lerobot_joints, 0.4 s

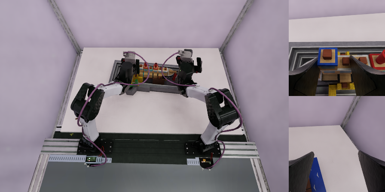R joints 22 100 54 49 50 -23, 469 -264 214, 88 -47 3, -44 -82 36, 85. L joints -29 106 61 35 -22 -5, 495 107 154, 98 -10 -17, -11 -99 0, 54. Camera -168 6 935, 48 2 -88, 2 -100 -2
{"right_j1.pos": 22.2, "right_j2.pos": 99.9, "right_j3.pos": 53.7, "right_j4.pos": 48.5, "right_j5.pos": 50.2, "right_j6.pos": -23.2, "right_grip.pos": 98, "left_j1.pos": -28.8, "left_j2.pos": 106.1, "left_j3.pos": 60.5, "left_j4.pos": 35.1, "left_j5.pos": -21.7, "left_j6.pos": -5.1, "left_grip.pos": 62}

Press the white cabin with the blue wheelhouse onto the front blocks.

{"right_j1.pos": 22.2, "right_j2.pos": 99.9, "right_j3.pos": 53.7, "right_j4.pos": 48.5, "right_j5.pos": 50.2, "right_j6.pos": -23.2, "right_grip.pos": 99, "left_j1.pos": -28.8, "left_j2.pos": 107.0, "left_j3.pos": 60.3, "left_j4.pos": 35.7, "left_j5.pos": -21.8, "left_j6.pos": -4.8, "left_grip.pos": 15}
